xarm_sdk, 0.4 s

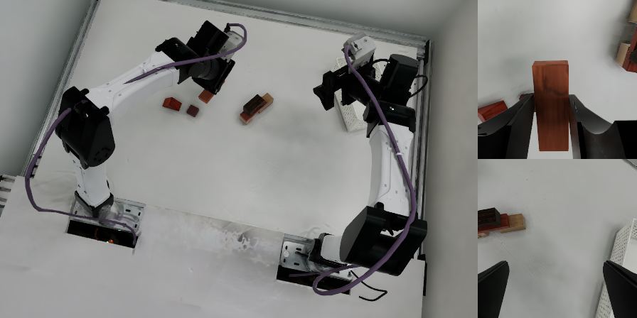R 423 -229 234, 62 61 -48, 69 -72 -2, 86. L 407 76 129, 43 -19 -88, -41 -91 0, 29. Camera -31 -84 998, 26 5 -96, 21 -98 0
right.set_servo_cartesian([422.6, -229.0, 234.3, -178.2, -61.0, 42.4])
right.set_gripper_position(848)
left.set_servo_cartesian([406.8, 76.5, 129.5, 180.0, -28.3, -24.3])
left.set_gripper_position(281)

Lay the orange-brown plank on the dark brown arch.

right.set_servo_cartesian([422.7, -229.0, 234.3, -178.4, -61.0, 42.6])
right.set_gripper_position(850)
left.set_servo_cartesian([406.7, 9.5, 139.8, 179.9, -28.9, -28.7])
left.set_gripper_position(126)
